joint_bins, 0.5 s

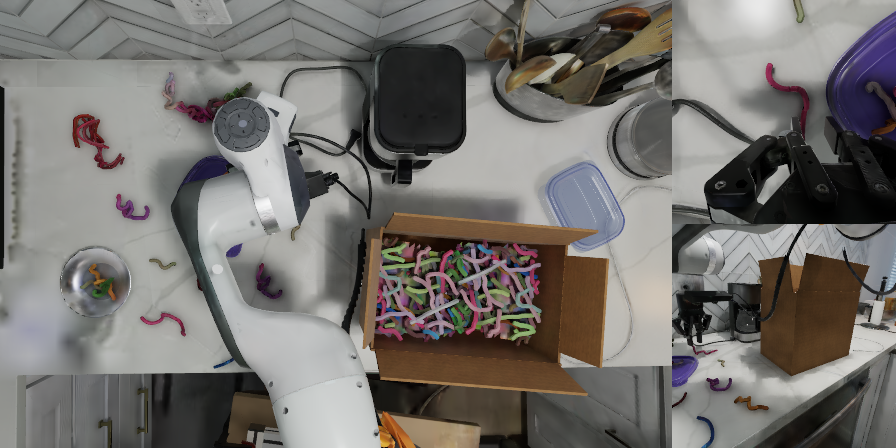R joints 14 34 11 -80 -6 115 -3, 664 279 54, 1 0 -100, -48 88 0, 30. Camera 542 154 967, 3 -2 -100, 15 -99 3

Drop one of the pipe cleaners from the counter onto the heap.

128 131 127 122 127 137 128 88
